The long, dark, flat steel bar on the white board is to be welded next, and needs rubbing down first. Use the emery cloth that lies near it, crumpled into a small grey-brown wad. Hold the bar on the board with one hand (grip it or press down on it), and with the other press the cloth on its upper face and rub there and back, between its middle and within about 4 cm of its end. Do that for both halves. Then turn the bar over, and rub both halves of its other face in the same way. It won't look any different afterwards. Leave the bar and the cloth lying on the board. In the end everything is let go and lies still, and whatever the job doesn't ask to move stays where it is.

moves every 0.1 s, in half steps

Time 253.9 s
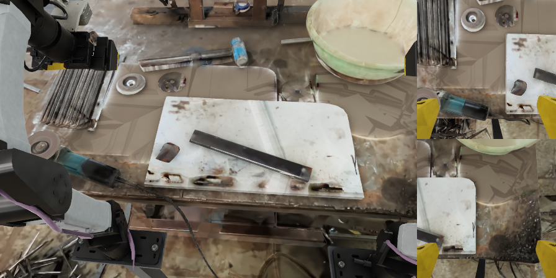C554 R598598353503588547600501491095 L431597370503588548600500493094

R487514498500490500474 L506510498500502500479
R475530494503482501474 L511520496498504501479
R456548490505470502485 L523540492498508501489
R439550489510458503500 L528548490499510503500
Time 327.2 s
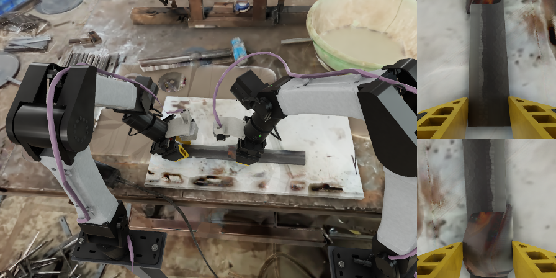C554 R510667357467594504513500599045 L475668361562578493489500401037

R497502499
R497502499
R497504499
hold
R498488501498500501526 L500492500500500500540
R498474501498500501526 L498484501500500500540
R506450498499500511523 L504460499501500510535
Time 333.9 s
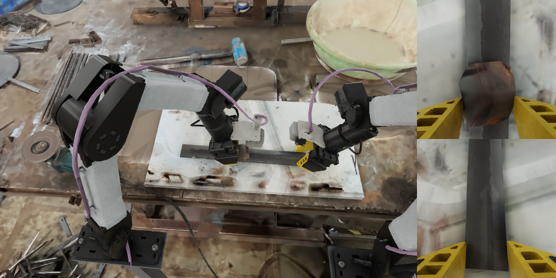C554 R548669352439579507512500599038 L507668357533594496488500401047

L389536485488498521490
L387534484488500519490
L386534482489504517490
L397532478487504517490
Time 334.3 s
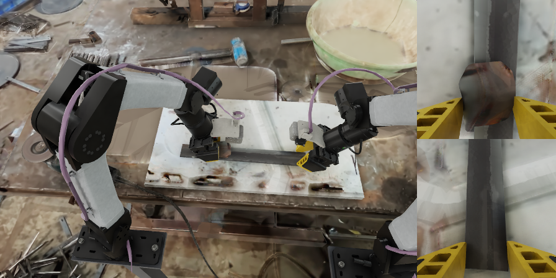C554 R548669352439579507512500599038 L495668360533594498491501400047

L394532479489504517490
L394530479488506515490
L404530478488506515490
L407526481488506515490
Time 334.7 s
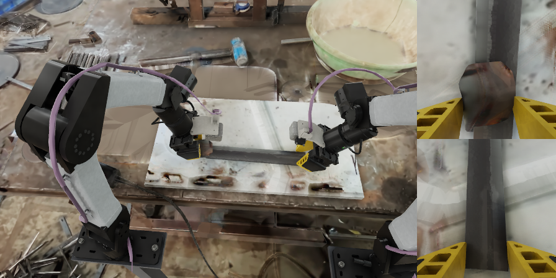C554 R548669352439579507512501599038 L482668362533594498492501400047

L415524481489508512490
L423524480491508511490
L433522478491506510490
L483518474491510503490
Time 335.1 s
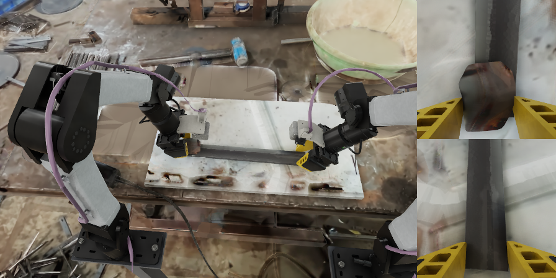C554 R548669352439579507512501599038 L474668364532595498491501400047

L521516469489510498490
L554516467489508498490
L578516467489506498490
L578516473489502498490
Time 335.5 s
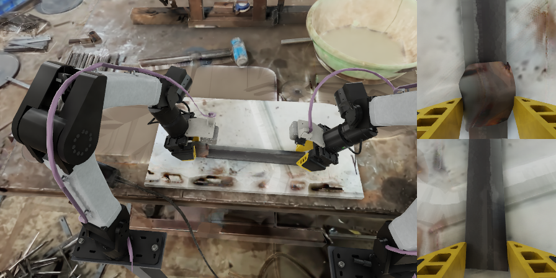C554 R548669352439579507512501599038 L482668360533594496484501401047

L576516482489496498490
L580516485489494499490
L575518485490492501490
L579520483490494501490
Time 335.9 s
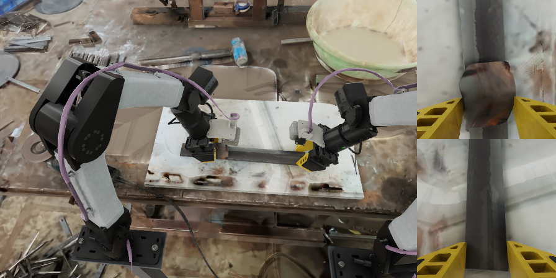C554 R548669352439579507512500599038 L495667359534594494483500401047

L577522484491492503490
L568522487491492505490
L568520487493492504490
L566520488494492506490
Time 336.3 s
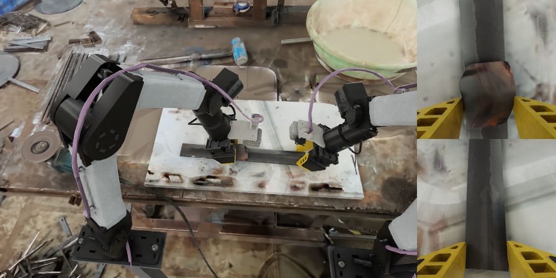C554 R548669352439579507512500599038 L508667357535594494484500401047

L554522490494492506490
L542522492494494506490
L487532492492492513490
L444540490490490520490
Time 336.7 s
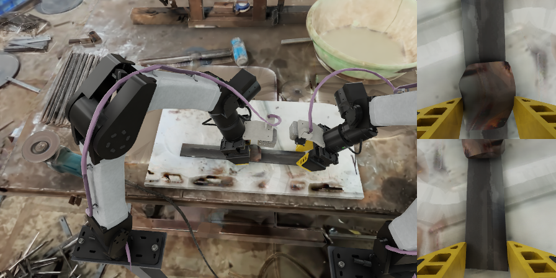C554 R548669352439579507512500599038 L515667356535594495484500401047

L432542487491490522490
L409542487489492523490
L392538488490494520490
L382538488489496523490
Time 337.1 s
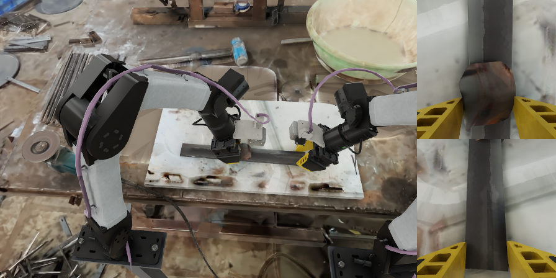C554 R548669352439579507512500599038 L509668358534594496488500401047

L377536485488498521490
L376534483488502519490
L383534479487504517490
L381532480487504517490
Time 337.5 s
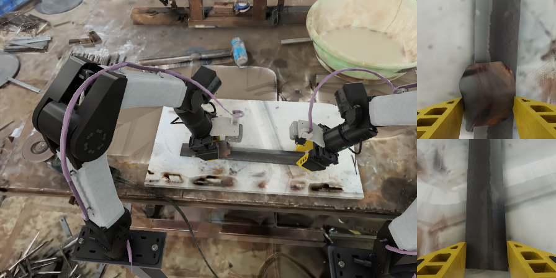C554 R548669352438579507512501599038 L493668361533594498491500400047

L383530479489506517490
L393530478488506515490
L395528479490506514490
L400526479489508512490
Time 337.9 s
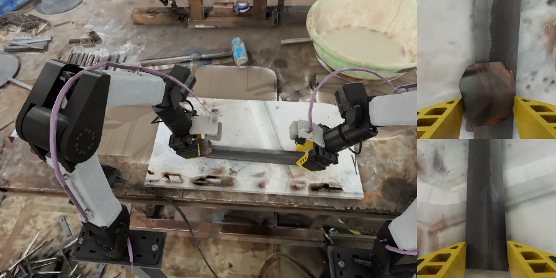C554 R548669352438578507512501599038 L482668363533594498492501400047

L412524477491508511490
L429522478491508510490
L470510481494510502490
L503498484496508495490
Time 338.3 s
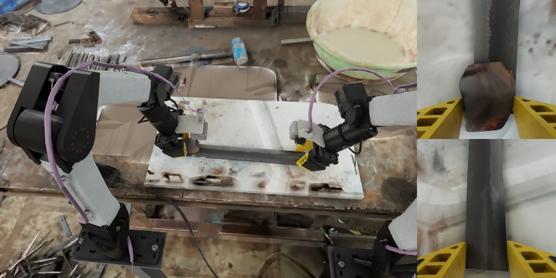C554 R548669353438578507512501599038 L473668364533595498490501400047

L507474483496506495490
L507450483494504496490
R501498497 L505438509494504496490
L505438532492504496490
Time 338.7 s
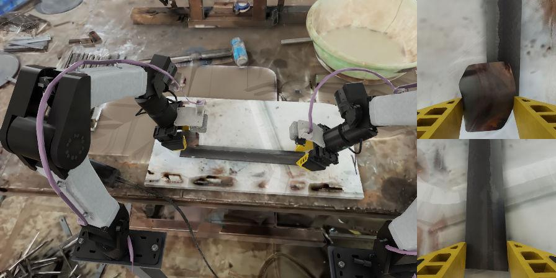C554 R548669352438578507511500599038 L474661366534594501489505401047

L503460528489504498490
R501498497 L498496532481502500490
R499498498 L495524534477502501490
L497532541477502501490
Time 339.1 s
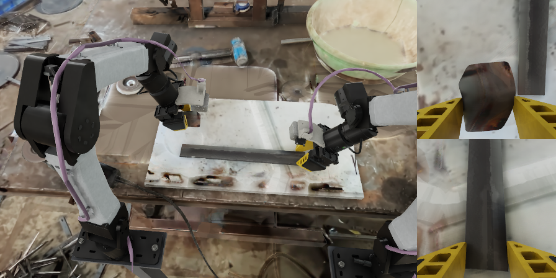C554 R548669352438578507511500599038 L475654378534594503488507401047

L498544530483502500490
L498552513485502499490
L498556501485502499490
L499556498487502498490
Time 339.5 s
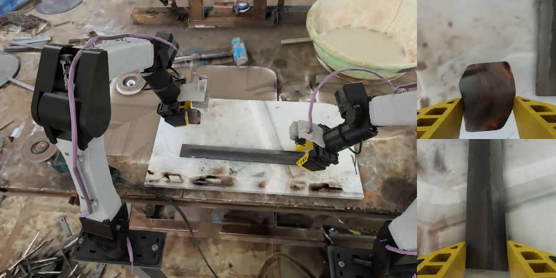C554 R548669352438578507511500599038 L475658382533594500488504401047

L501552496489502498490
L500548494490502497490
L498546488490502497490
L498548482489502498490
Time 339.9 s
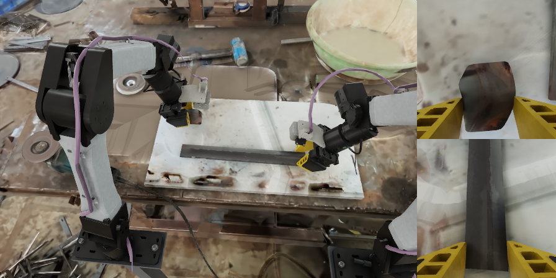C554 R548669352438579506511501599038 L475661385533594501488506401047

L497552478487502498490
L497552478485500499490
L497552478485500499490
L497546478485500499490
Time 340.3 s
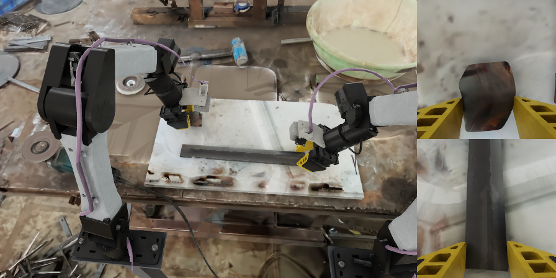C554 R548669352438579506511501599038 L476664385533594502488506401047

L496542476485500499490
L496538476485500499490
L495536474485500499490
L495536474485500499490
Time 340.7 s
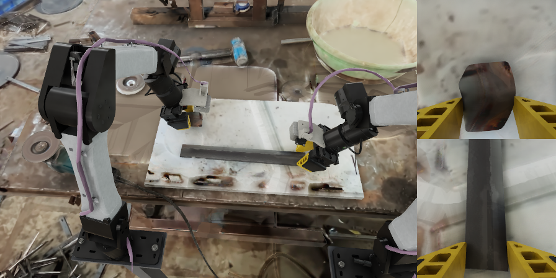C554 R548669352439579506511501599038 L476664385534594502488507401047

L495536474485500499490
L495530479485500499490
L497516486490500497490
L499504492
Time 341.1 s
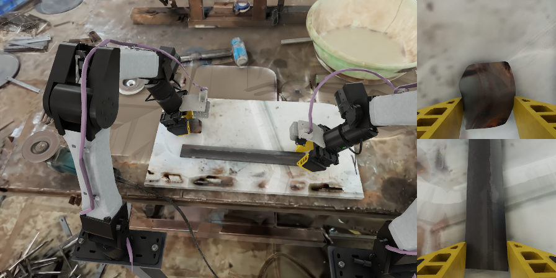C554 R548669352439579506512501599038 L475669383533594497488501401047

L500498494
L501498496
L501496497
hold
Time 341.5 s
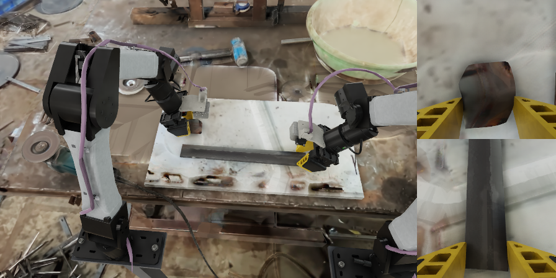C554 R548669352439579506512501599038 L475669382535594496488500401047

hold
hold
hold
hold
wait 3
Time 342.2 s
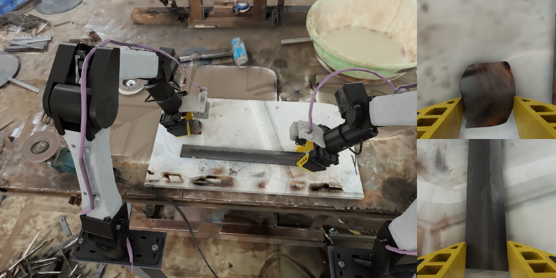C554 R548669352439579506512501599038 L475669382534594495488499401047

R501492502502500499529 L501492502503500501528
R501486502502500499529 L501488502503500501528
R501460502502500499526 L499460503503500501525
R498434505 L497434503
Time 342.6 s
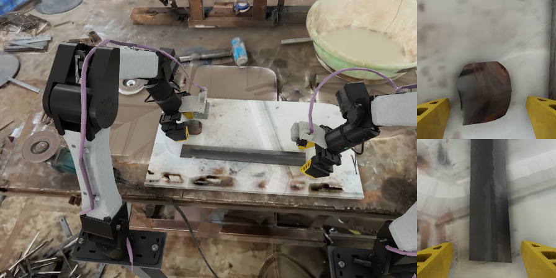C554 R549668350442581506512502599065 L475668381534594493488497401073

R515400507504500507500 L478398510
R533380510505498509500 L456374513
R558376501503498509500 L427374510
R568384489499494509500 L412382503
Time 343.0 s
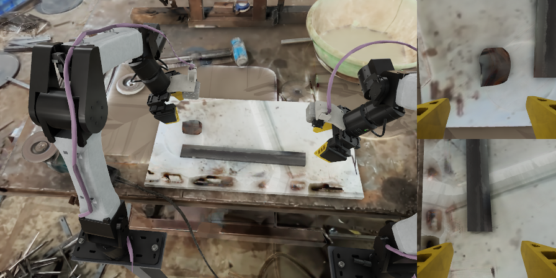C554 R556653353443582510516498599065 L470653385535594498489502401073

R558404478497492510500 L419408492494504502500
R543418477498488511500 L435424484494506502500
R516446478498488511500 L463452479494508500500
R497464486500488513500 L485474480494508500500
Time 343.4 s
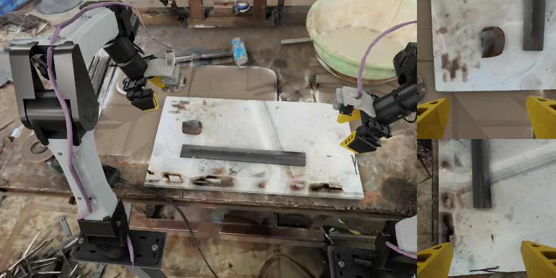C554 R567641351444582508515501599065 L458640385534594497489501401073

R487480494502492512500 L497486484496506501500
R487482505504494511500 L500488494
R487482511506496511500 L500488500
R487482513508496512500 L501490502
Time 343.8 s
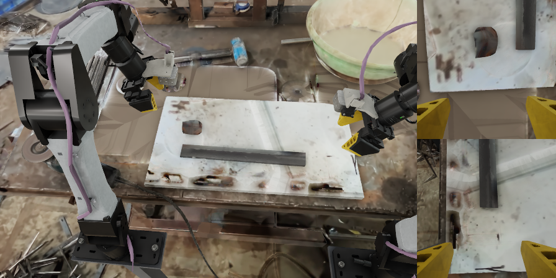C554 R567641349443582505513503599065 L458640384534594495488499401073

R488484515508498510500 L501492502
R489490510505498509500 L500496500
R492494509503500508500 L500496500
R496498506 L501496502
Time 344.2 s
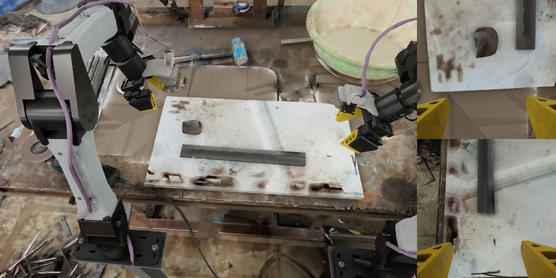C554 R565639350440580507512500599065 L458639384534594495487499401073

R499502503 L501496502
L498496501
hold
R503502501
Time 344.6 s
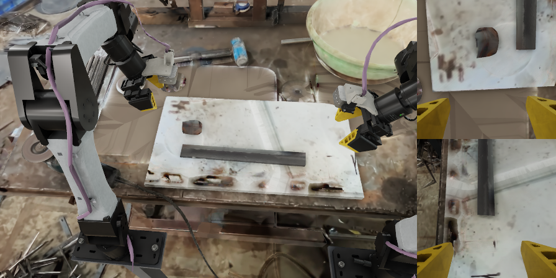C554 R565639350439579507512501599065 L458639384534594495487500401073

hold
hold
hold
hold
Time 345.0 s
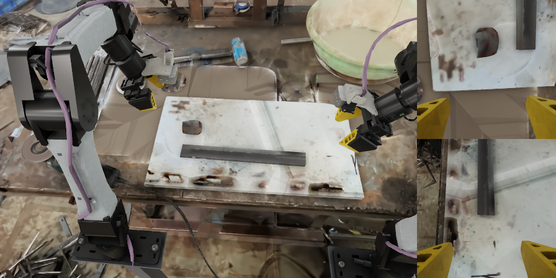C554 R565639350439579507512501599065 L458639384534594495487500401073

hold
hold
hold
hold
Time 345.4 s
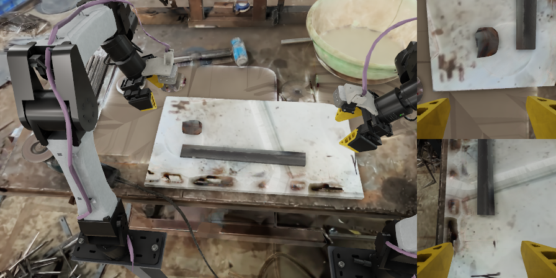C554 R565639350439579507512501599065 L458639384534594495487500401073

hold
hold
hold
hold
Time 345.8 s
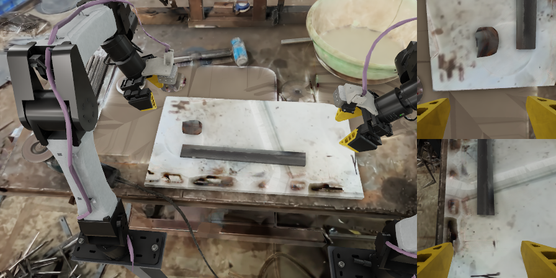C554 R565639350439579507512501599065 L457639384534594495487500401073

done
